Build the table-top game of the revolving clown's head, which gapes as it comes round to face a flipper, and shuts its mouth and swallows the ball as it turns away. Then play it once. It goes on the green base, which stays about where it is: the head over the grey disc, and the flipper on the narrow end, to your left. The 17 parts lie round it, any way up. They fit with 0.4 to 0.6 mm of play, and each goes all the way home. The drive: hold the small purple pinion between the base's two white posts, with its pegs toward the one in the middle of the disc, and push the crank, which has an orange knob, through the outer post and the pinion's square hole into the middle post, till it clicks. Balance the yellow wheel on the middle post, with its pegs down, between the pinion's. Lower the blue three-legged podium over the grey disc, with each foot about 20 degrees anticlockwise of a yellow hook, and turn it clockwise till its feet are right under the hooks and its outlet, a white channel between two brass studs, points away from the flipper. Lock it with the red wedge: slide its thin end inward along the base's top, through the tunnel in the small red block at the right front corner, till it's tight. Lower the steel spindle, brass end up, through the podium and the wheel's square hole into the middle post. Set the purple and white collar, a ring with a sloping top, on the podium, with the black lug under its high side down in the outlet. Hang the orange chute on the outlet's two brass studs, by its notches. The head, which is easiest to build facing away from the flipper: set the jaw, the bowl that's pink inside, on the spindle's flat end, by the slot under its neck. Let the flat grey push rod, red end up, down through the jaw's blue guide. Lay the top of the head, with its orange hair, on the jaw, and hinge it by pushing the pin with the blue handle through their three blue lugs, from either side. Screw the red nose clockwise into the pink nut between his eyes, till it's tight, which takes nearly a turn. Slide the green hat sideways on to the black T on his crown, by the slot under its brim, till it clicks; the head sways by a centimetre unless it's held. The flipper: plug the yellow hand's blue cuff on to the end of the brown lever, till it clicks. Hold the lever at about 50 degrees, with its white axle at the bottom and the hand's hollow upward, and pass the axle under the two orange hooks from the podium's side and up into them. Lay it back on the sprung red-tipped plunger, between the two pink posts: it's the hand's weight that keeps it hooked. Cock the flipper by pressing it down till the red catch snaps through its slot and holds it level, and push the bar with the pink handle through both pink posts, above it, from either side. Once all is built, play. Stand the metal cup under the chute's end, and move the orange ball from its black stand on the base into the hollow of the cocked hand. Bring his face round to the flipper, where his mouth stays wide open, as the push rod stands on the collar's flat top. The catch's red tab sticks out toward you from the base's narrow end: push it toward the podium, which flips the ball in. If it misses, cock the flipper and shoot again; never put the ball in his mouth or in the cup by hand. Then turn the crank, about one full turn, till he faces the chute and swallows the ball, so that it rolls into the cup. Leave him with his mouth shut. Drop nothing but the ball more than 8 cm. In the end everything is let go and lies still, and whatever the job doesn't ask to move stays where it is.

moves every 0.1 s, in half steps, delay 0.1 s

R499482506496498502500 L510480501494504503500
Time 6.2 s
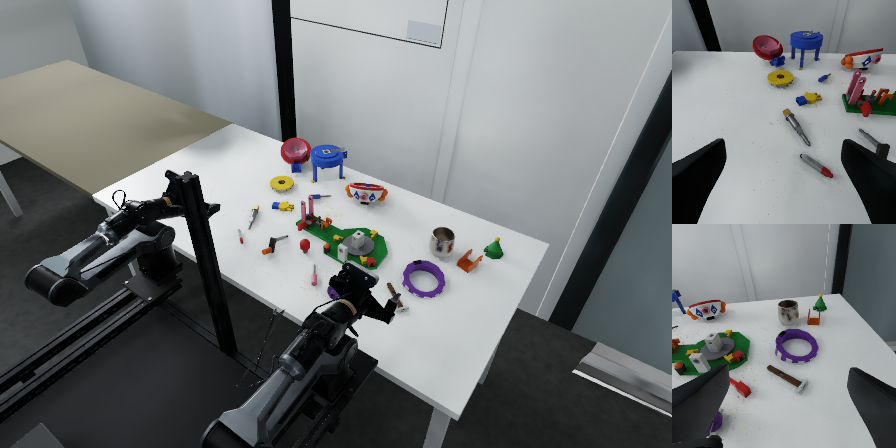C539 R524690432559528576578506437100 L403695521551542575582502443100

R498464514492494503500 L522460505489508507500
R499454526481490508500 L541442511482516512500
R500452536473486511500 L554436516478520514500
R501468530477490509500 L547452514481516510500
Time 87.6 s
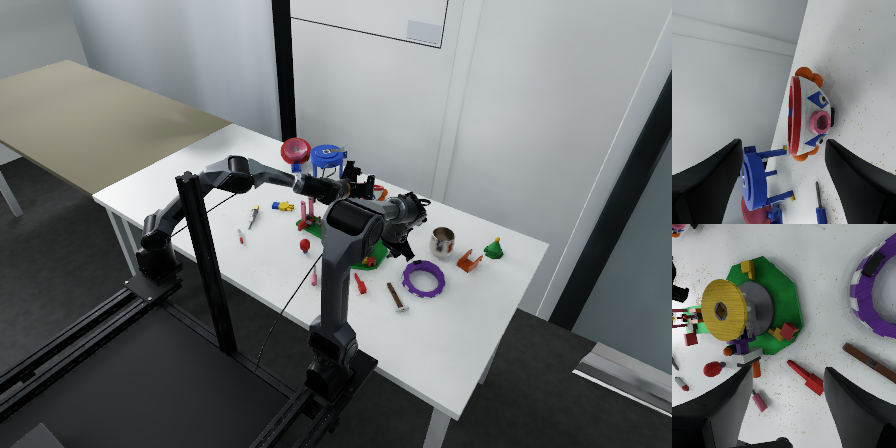C539 R530704479482590540564541435059 L518705555541545580492589454071

L511530495
L510528497
L510526497
L510526499500504500500
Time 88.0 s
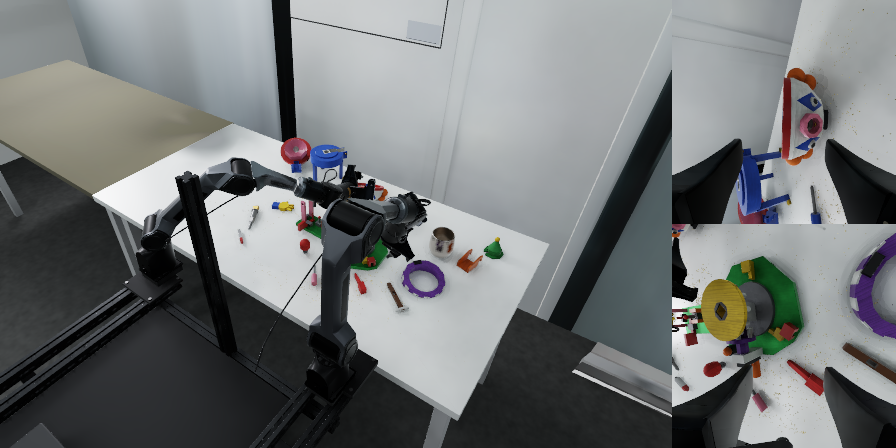C539 R530704479482590540564541435059 L519708555541545579491589454071

L510518499
L508510499
L508506499
L506504499
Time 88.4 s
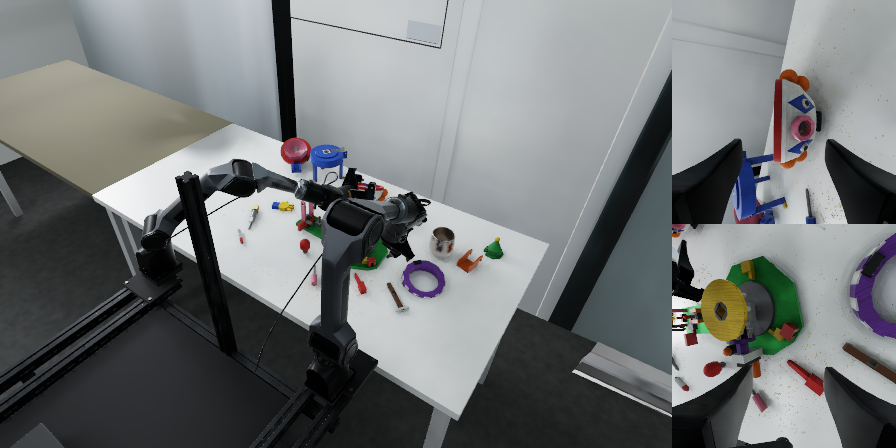C539 R530704479482590540564541435059 L519710555542545579491588454071

L506504499
L506506499
L506504501
L504502500
hold
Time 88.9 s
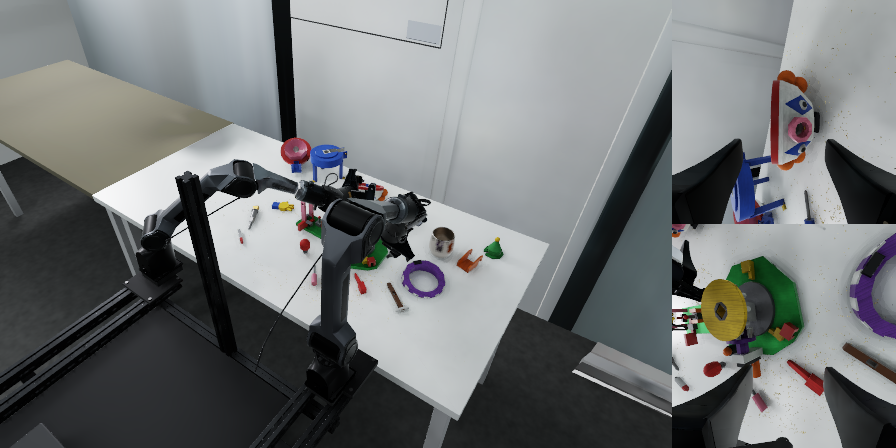C539 R530704479482590540564541435059 L520711555542545579490588454071

L502496500
L502496500
hold
hold
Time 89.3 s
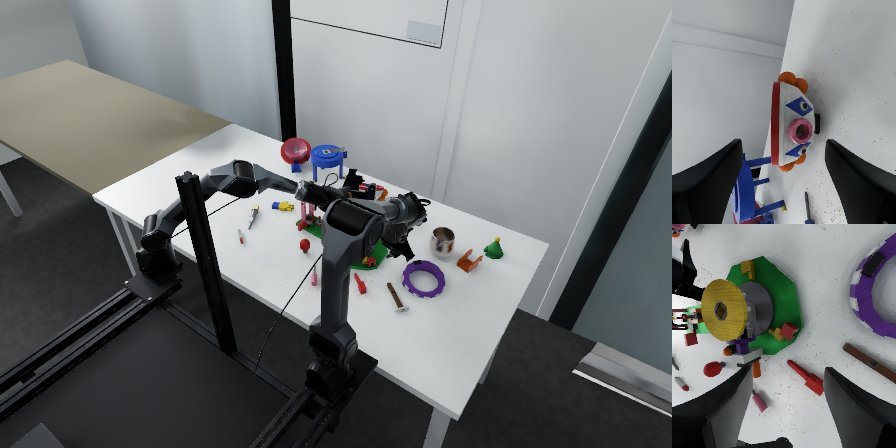C539 R530704479482590540564541435059 L520711555543545579491589454071

hold
hold
L505514513502500502500
L511526523
L511528523
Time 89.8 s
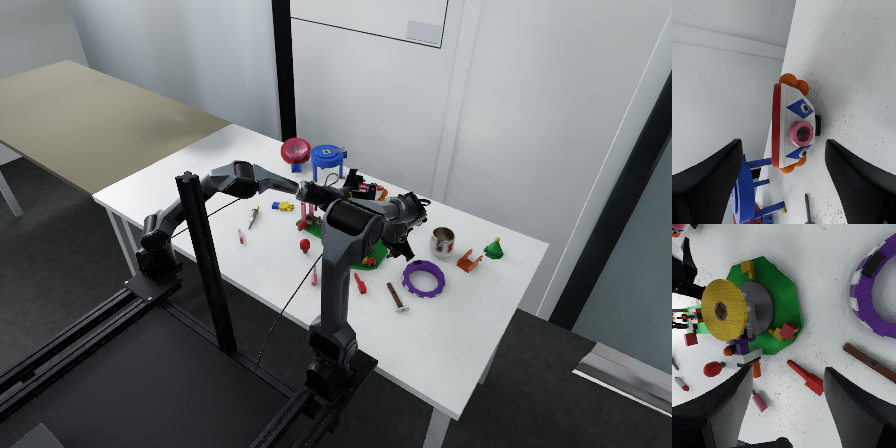C539 R530704479482590540564541435059 L521712555543544579491589455071

L509524525
L510518521
L510512519
L508512515
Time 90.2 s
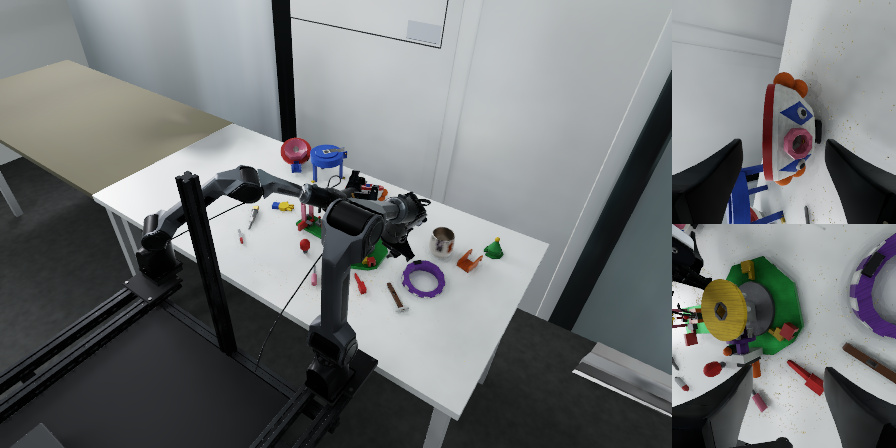C539 R530704479482590540564541435059 L523715560543544579491589456071

L505512509
L505514509
L505512509
L507514511
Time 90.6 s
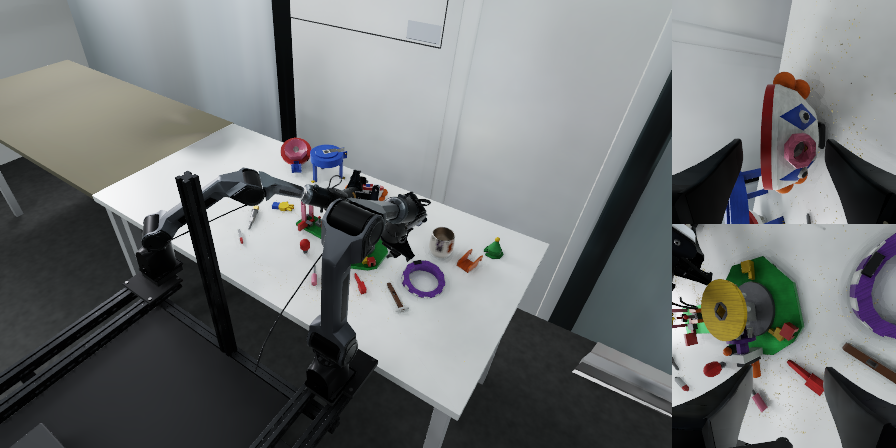C539 R530704479482590540564541435059 L524717562543544579490589456071

L505512509
L501508506500500502463
L500506502500500502463
L500504500498500502478
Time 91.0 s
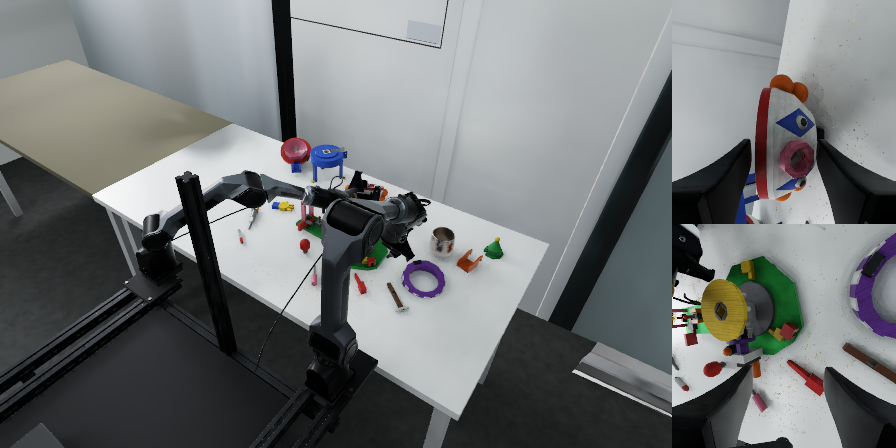C539 R530704479482590540564541435059 L525718563543544579490589456046

L500502500498500502488
L498502498498500502488
L498502498498500502488
hold
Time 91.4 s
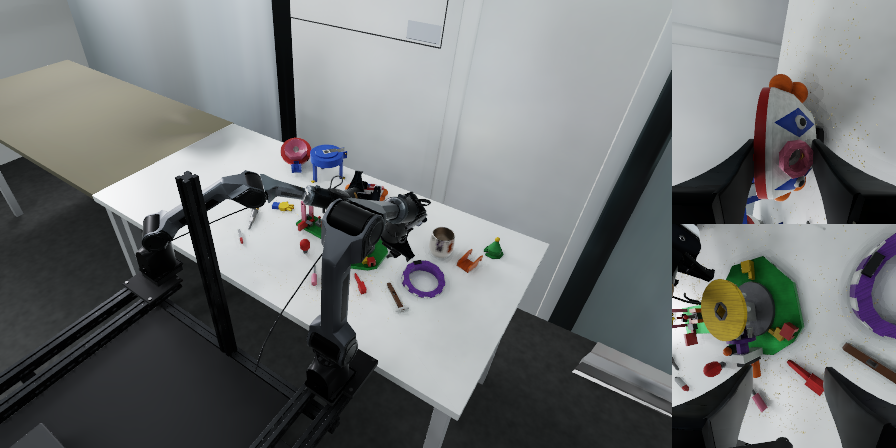C539 R530704479482590540564541435059 L525718563543544579489589456046

hold
hold
hold
hold
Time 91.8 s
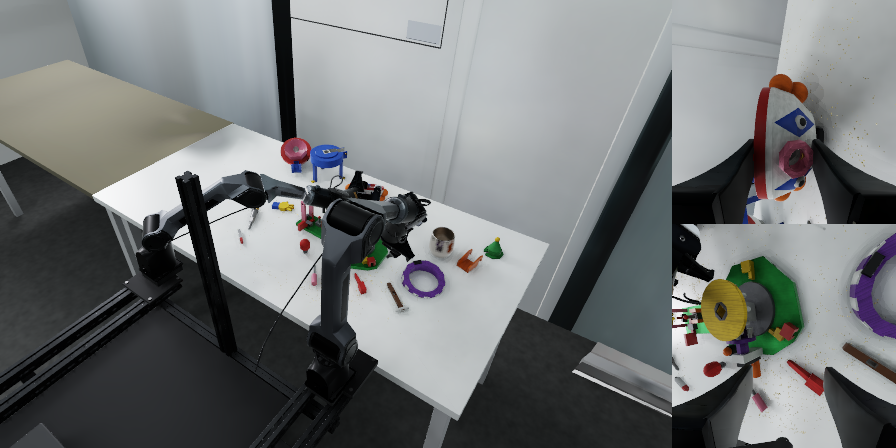C539 R530704479482590540564541435059 L525718563542544579489589456046

hold
hold
hold
L500488500
L498472500
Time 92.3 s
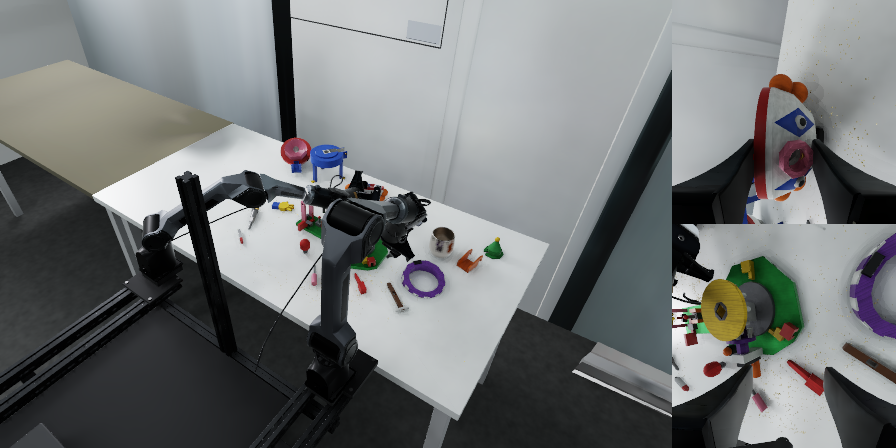C539 R530704479482590540564541435059 L525718563542545579489589456046

L498460500
L500450500
L500454502
L502462504506500499490
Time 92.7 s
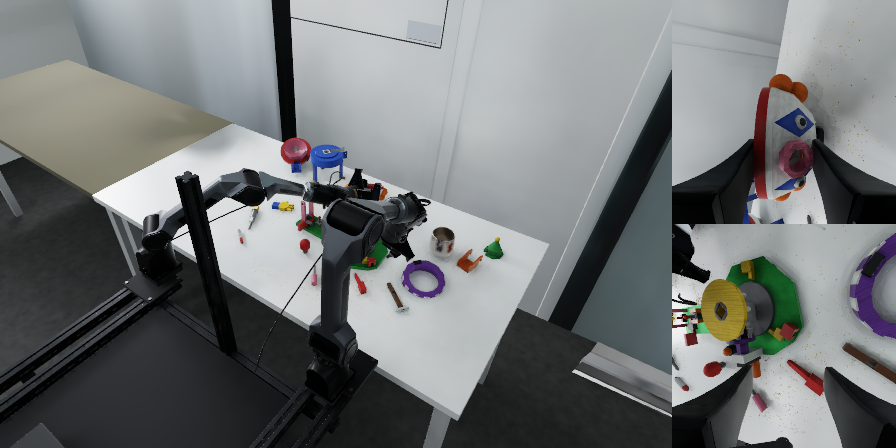C539 R530704479482590540564541435059 L524715562542547577488587453046

L501468506506500497490
L499472506506500499490
L499472506506500499490
L501472506506500499490
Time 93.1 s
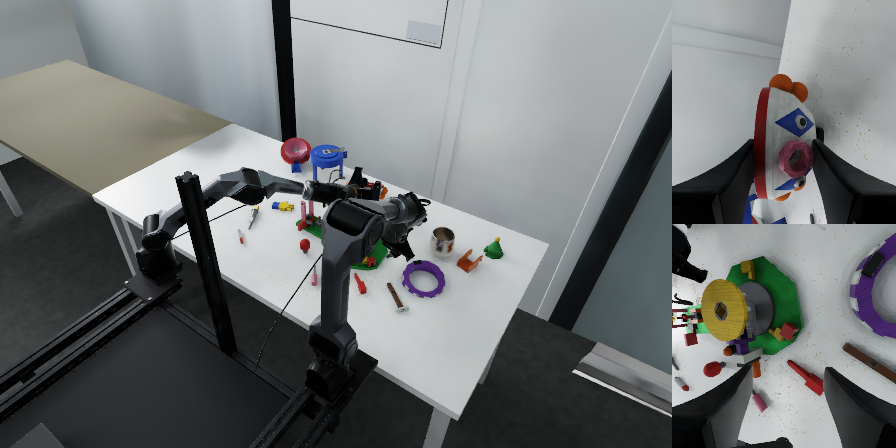C539 R530704479482590540564541435059 L524714562542547577488587453046

L501476506506500499490
L500482504
L500488504
L500492502
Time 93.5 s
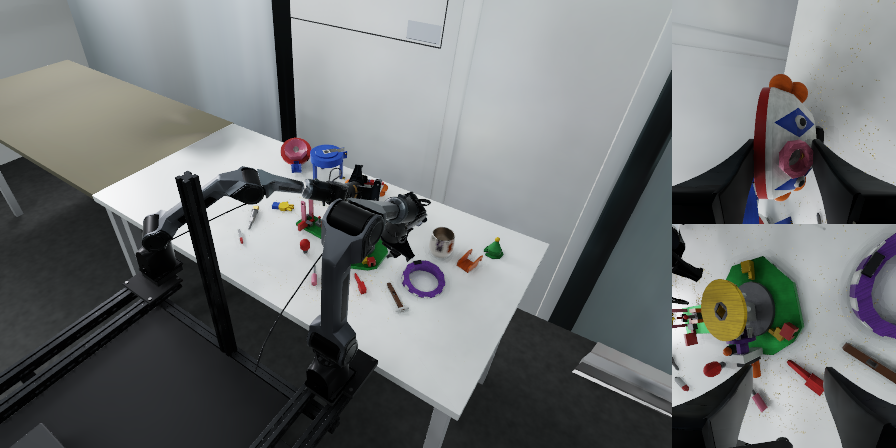C539 R530704479482590540564541435059 L525712563543545578489589455046

hold
hold
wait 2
L498474504
L493448507498500500490
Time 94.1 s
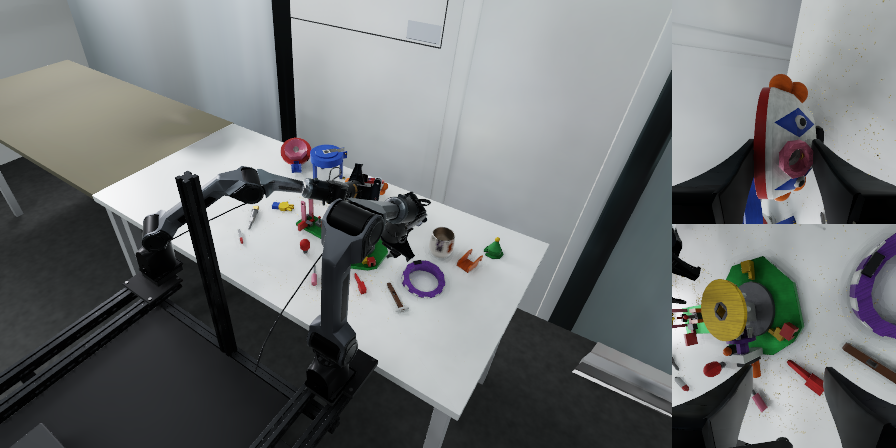C539 R530704479482590540564541435059 L525711563543545579489589456046

L480414520492504499490
L464392532488504499490
L453384541484508496490
L447392538485512494490
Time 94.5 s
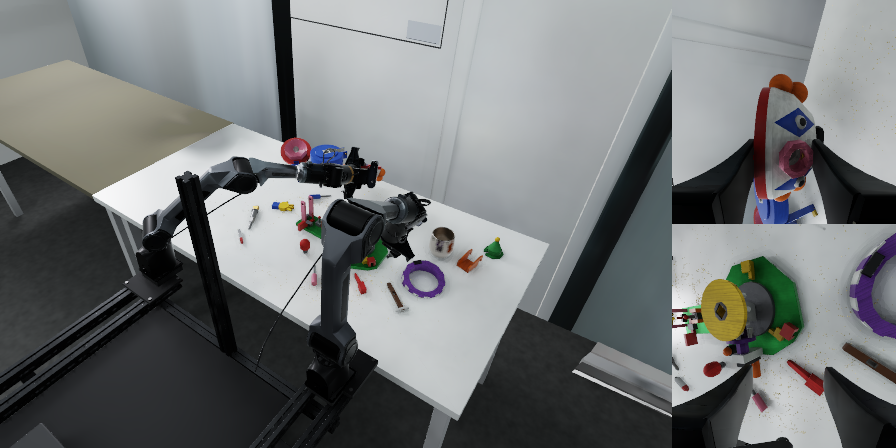C539 R530704479482590540564541435059 L519693568543547577490587452046

L446400530487516492490
L447402524489518491490
L445400520493520487490
L444398516496520483490
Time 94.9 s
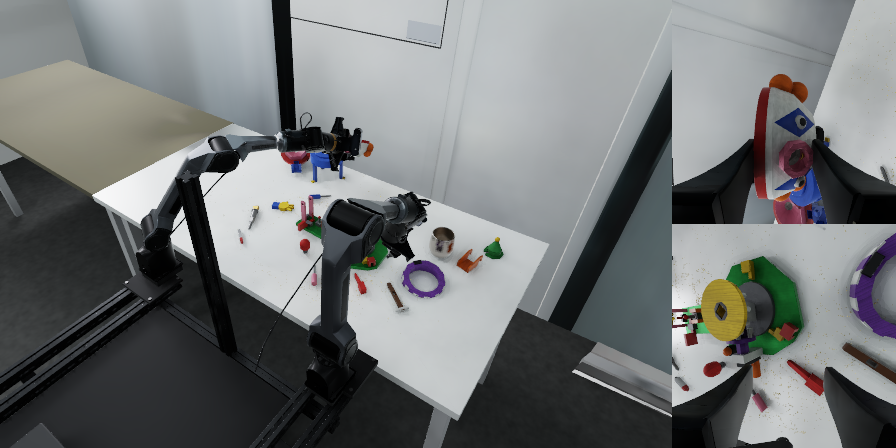C539 R530704479482590540564541435059 L508675575549550571490584447046

L438404517500520480490
L429412522503520478490
L430446530504516480490
L433474537506510481490
